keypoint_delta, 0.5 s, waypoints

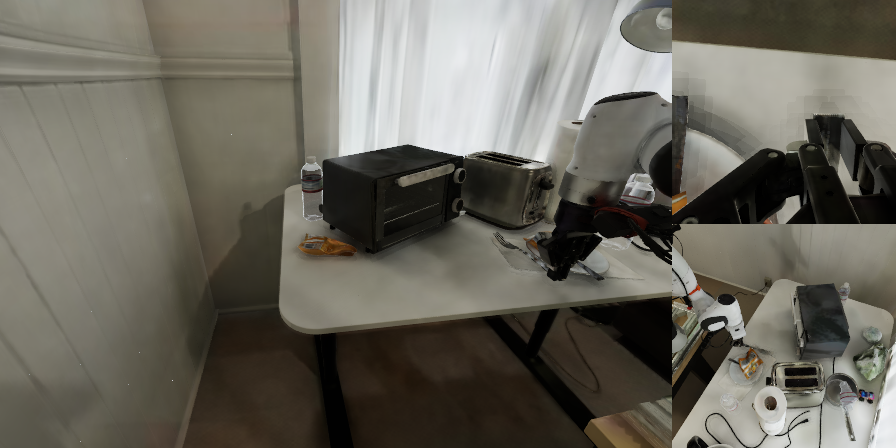R 470 373 505, 4 100 0, -97 4 -22, 19. Camera 413, 0 46 89, 100 0 0

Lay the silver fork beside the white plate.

R491522502472502494509499502
